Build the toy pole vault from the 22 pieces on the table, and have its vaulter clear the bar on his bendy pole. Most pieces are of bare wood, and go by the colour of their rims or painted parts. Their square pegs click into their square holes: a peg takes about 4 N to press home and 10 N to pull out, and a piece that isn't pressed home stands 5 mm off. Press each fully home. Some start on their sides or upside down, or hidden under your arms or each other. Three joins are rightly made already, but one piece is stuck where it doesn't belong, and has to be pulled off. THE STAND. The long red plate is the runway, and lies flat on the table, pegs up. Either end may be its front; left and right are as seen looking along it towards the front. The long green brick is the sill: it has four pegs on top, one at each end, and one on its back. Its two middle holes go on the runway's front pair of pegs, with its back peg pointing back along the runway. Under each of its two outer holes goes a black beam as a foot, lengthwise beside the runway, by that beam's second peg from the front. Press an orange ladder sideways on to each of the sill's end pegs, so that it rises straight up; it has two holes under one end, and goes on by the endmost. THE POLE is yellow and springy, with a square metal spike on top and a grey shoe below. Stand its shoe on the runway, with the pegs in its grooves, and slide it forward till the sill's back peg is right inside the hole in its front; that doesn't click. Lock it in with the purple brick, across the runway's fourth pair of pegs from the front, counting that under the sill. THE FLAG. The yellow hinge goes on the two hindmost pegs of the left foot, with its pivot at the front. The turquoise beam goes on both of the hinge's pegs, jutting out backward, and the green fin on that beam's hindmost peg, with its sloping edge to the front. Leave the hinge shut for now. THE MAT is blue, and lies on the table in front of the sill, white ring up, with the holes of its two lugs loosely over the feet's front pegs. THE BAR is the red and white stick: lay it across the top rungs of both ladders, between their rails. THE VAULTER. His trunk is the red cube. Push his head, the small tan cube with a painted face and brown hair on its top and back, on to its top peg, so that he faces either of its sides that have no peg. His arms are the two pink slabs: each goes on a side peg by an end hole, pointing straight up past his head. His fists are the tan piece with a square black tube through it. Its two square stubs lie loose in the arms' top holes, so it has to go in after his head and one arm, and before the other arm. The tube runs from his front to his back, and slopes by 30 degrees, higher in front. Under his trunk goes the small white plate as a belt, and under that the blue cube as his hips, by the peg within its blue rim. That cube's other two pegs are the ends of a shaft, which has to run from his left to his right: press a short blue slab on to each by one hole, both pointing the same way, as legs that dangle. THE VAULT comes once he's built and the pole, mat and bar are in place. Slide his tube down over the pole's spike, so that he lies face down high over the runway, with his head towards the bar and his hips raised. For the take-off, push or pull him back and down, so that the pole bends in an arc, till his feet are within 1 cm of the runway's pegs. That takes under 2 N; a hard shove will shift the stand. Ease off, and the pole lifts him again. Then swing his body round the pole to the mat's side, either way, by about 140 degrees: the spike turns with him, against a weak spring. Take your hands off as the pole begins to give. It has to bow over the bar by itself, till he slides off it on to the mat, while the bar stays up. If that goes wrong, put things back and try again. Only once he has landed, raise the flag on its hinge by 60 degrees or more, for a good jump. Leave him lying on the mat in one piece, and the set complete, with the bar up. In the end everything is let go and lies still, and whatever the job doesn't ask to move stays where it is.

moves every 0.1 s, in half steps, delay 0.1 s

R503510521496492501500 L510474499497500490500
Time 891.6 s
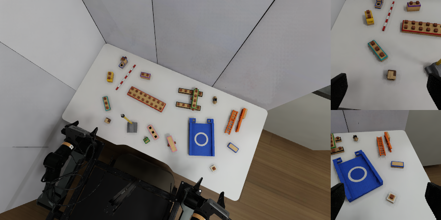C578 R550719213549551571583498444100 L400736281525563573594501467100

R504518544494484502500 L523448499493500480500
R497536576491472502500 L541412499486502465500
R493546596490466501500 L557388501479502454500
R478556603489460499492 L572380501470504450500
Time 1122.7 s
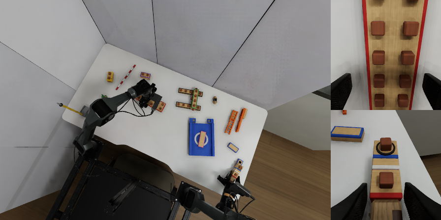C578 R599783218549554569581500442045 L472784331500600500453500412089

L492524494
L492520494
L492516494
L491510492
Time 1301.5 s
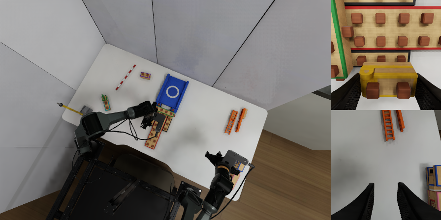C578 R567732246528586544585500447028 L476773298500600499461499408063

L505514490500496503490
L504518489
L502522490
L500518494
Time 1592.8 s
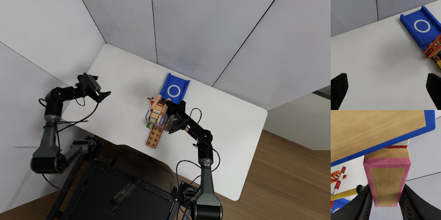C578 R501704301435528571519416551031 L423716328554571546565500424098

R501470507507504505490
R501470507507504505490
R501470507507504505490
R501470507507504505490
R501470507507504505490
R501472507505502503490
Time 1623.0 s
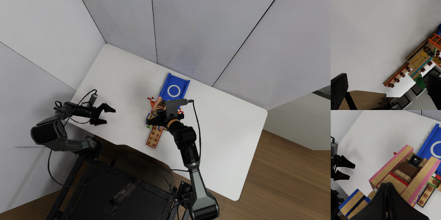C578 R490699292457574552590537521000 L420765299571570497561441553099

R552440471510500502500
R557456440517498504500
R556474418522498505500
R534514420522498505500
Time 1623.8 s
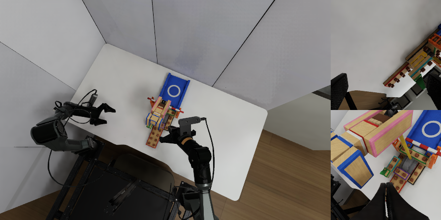C578 R501706274456574551590538521000 L420765299571570497561441553099

R484470519518504503500
R495474515515504503500
R497476515515504503500
R497476515515504503500
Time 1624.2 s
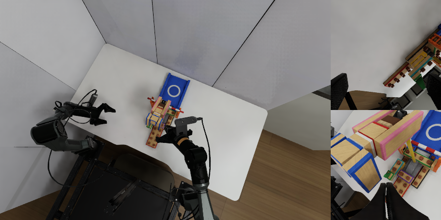C578 R498705275456573552590538522000 L420765299571570497561441553099

R499476514514502501500
R499476514514502501500
R498476513514502501500
R498476513514502501500
R498476513514502501500
R498476513514502501500
R498476513514502501500
R498476513514502501500
R498474513514502501500
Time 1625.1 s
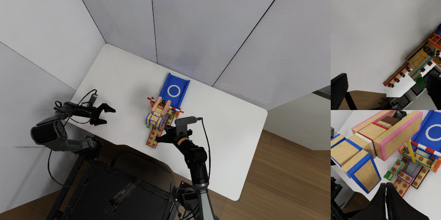C578 R498705275456573553590539522000 L420765299571570497561441553099

R499478511514502501500
R499482508510502502500
R498484504508500501500
R498486501508500501500
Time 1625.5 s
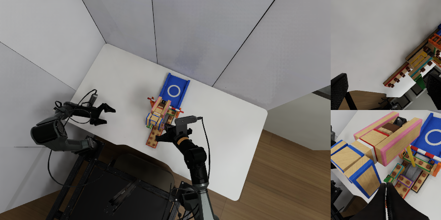C578 R498704277456571555590538522000 L420765299571570497561441553099

R500486503507500499500
R500486503506500500500
R500486500506500500500
R498486501507500502500
R500486503506500500500
R501486502507500499500
R501486502506500500500
R491478502511502501500
R484470503515502503500
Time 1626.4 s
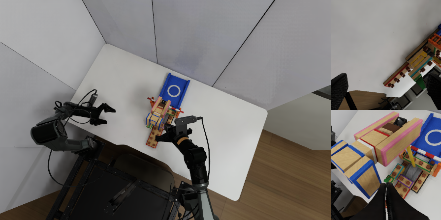C578 R498704277456571555590538522000 L420765299571570497561441553099

R475472505518502500500
R471478506516504497500
R461484510516504491500
R454486514519506486500
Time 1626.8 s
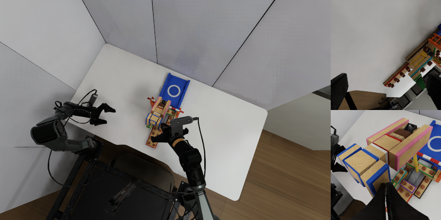C578 R493703277458568559590535524000 L420765299571570497561441553099

R443486525523508480500
R435486535526510478500
R433482547527510477500
R435478556529510475500
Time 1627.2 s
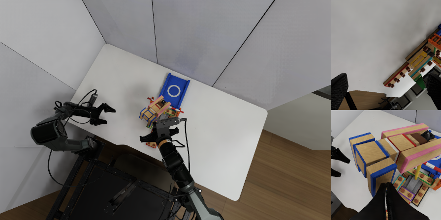C578 R484704280469568567595521524000 L420765299571570497561441553099

R440478562529510475500
R445480565526510475500
R458484571525510473500
R466484574525510473500
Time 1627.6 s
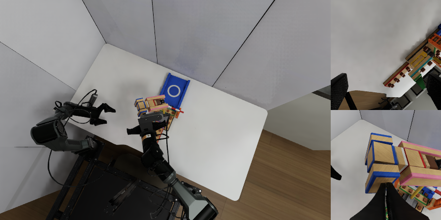C578 R473703290482561577598503521000 L420765299571570497561441553099

R477484578526510472500
R486482578526510472500
R497480579525510473500
R505478580523510472500
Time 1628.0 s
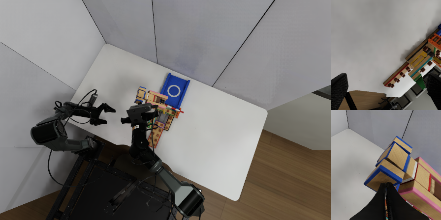C578 R469703303495553585597484516000 L420765299571570497561441553099

R517474581523510472500
R527472580523510472500
R538470578525510471500
R544468576525510471500
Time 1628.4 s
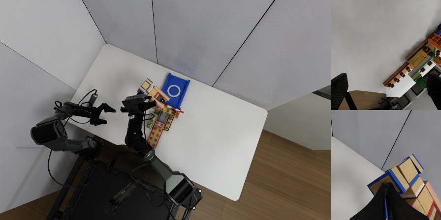C578 R470702316506542590594468509000 L420765299571570497561441553099

R536458548520508475500
R524448522517506480500
R504426480511504488500
R487410451508502493500
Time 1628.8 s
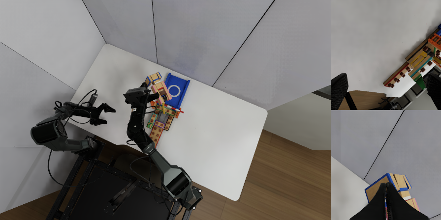C578 R475698324514532594590456502000 L420765299571570497561441553099

R485430455
R494450471
R505470488
R508480493
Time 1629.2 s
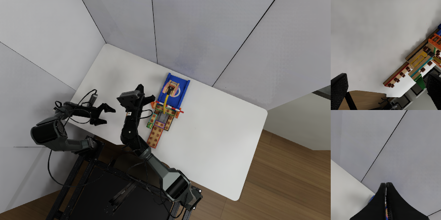C578 R472690319515530594588453501000 L420765299571570497561441553099

R509480495
R509480495
R509480495
R509480495
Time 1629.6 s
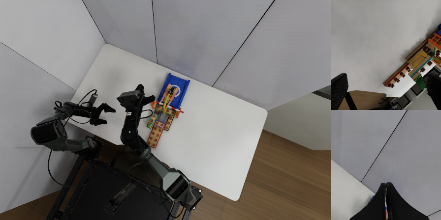C578 R472690319515530594588453501000 L420765299571570497561441553099

R509480495
R509480495
R507482496
R506486498
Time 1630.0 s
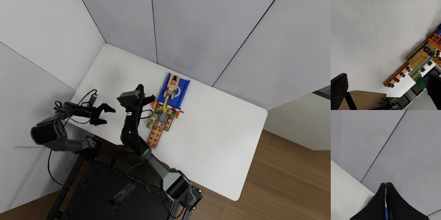C578 R472689319515530594588453501000 L420765299571570497561441553099

R503492497
R502496499
hold
hold
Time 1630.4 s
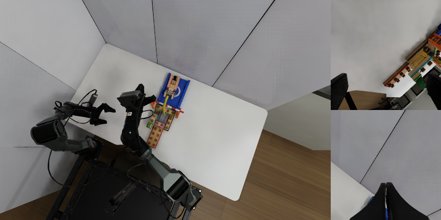C578 R473688319515529594589454500000 L420765299571570497561441553099

hold
hold
hold
hold
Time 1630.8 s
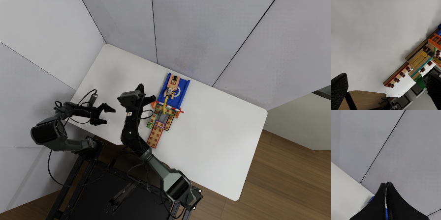C578 R473688319515529594589454500000 L420765299571570497561441553099

hold
hold
hold
hold
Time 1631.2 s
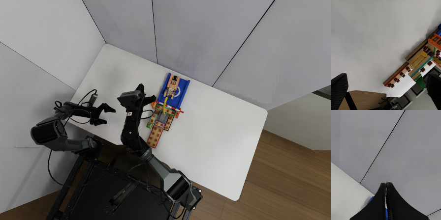C578 R473688319515529594589454500000 L420765299571570497561441553099

hold
hold
hold
hold
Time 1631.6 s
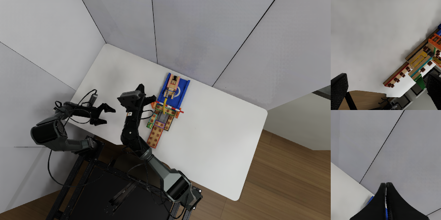C578 R473688319515529594589454500000 L420765299571570497561441553099

hold
hold
hold
hold
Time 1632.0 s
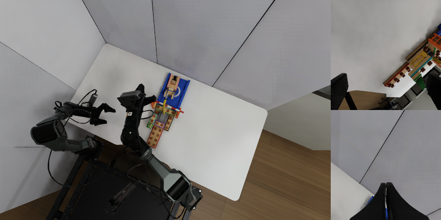C578 R473688319515529594589454500000 L420765299571570497561441553099

hold
hold
hold
hold
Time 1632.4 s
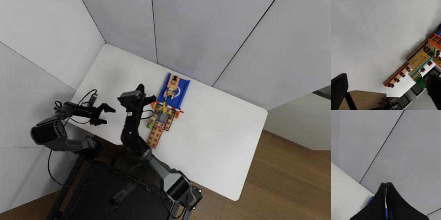C578 R473688319515529594589454500000 L420765299571570497561441553099

hold
hold
hold
hold
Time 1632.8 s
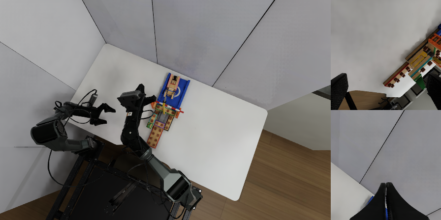C578 R473688319515529594589454500000 L420765299571570497561441553099

hold
hold
hold
hold
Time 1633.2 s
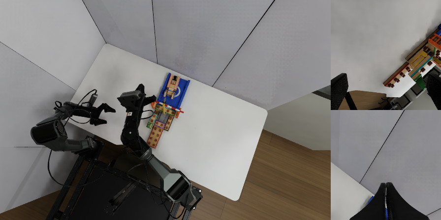C578 R473688319515529594589454500000 L420765299571570497561441553099

hold
hold
hold
hold
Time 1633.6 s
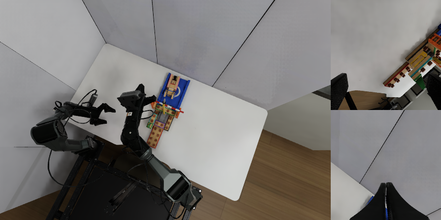C578 R473688319515529594589454500000 L420765299571570497561441553099

hold
hold
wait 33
R525496502498504501500 L506510482502510511500
R552492505497508500500 L510522465505520525500
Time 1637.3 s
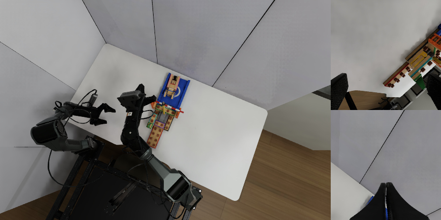C578 R473688318515529594589454500000 L421765299571571497561441552099

R589504505490512501500 L513540454514534541500
R614524507483516499500 L512550450524542553500
R626540502476516500500 L514552464539548554494
R626548497474516501500 L517548480549548548494
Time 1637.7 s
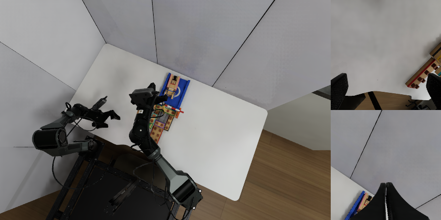C578 R488687319522534591589455495000 L424771290553584489582453533097

R624548485476516502500 L530536501560548536474
R622548479477516504500 L542526512565548526477
R618548472477514507500 L553512518566544515467
R616548466477514507500 L558502519563542506476
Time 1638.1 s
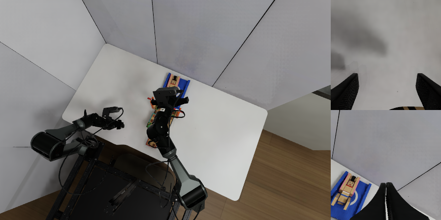C578 R511693316532547583589456491000 L430779286533594502594467493066

R611550457478514508500 L560494517557536499467
R607550453479514510500 L561488513550532494477
R602552444481514514500 L568484505547532491470
R600552438481514514500 L574482497549534489479
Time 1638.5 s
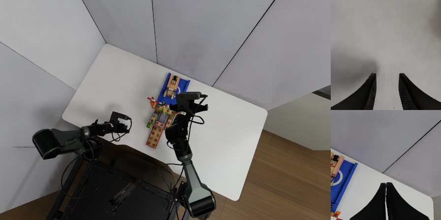C578 R532700308538558572590459486000 L439779285536591521589474462021

R593552430482514516500 L589476487557538483485
R589554426483514517500 L598468479562544481495
R581556417486514520500 L609464470567546477500
R577556412487516522500 L613464463567544474500
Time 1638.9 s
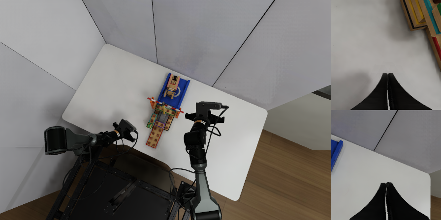C578 R549707295539569561592466480000 L453778281548580535573485434000

R567556406490516522500 L605482484551532477500
R561558402491518523500 L600494503534520478500
R550560399494520524500 L570496508517510483500
R542562395495520525500 L545490503510506487500
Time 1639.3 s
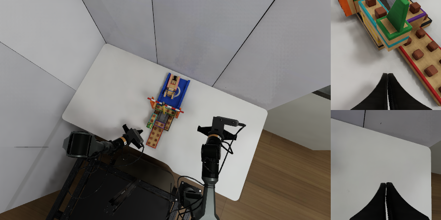C578 R561715278537578551592476470000 L466779278560566544559500419000

R529564393499522527500 L527484503505500488500
R522564391502524527500 L520484504504498489500
R510566392508528530500 L520484504502498490500
R502570392510530531500 L520484504502498490500
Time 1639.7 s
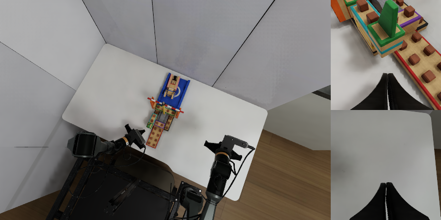C578 R567724258532584545589490456000 L468780278562564545558501418000

R496548434510520521500 L518484503502500490500
R496526474508508509500 L518484503502500490500
R500508500 L518484503502500490500
R504504505 L517484504502498490500
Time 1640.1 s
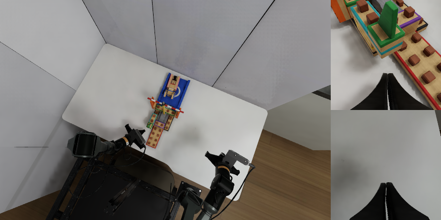C578 R567731246527585545585501447000 L468780278562564545558501418000

R504504505 L517484504502498490500
R503506503 L517484504502498490500
R503506503 L518484503502500490500
R501506504 L518484503502500490500
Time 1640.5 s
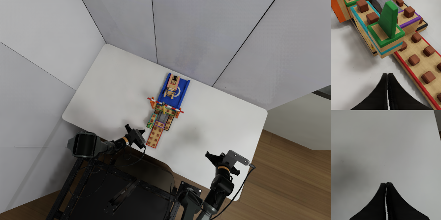C578 R567730246527585545585501447000 L468780278562564545558501418000

R501506504 L518484503502500490500
R501506504 L517484504502498490500
R501506504 L517484504502498490500
R501506504 L517484504502500490500
R501506504 L518484503502500490500
R501504504 L518484503502500490500
R500504503 L518484503502500490500
